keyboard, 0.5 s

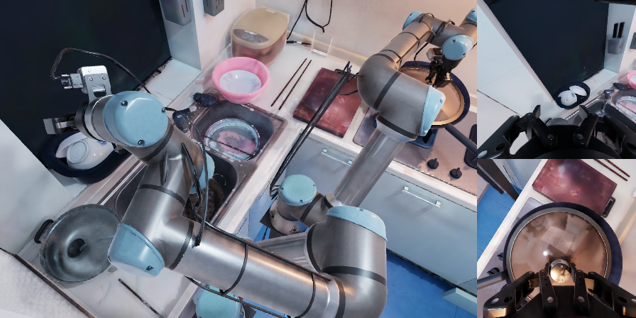R 784 898 977, 0 100 7, 1 -7 100, 48. L -328 502 439, -63 59 51, 77 36 53, 88. Camera 1315, 0 83 56, 100 0 0

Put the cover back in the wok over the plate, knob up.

R> f4 x40
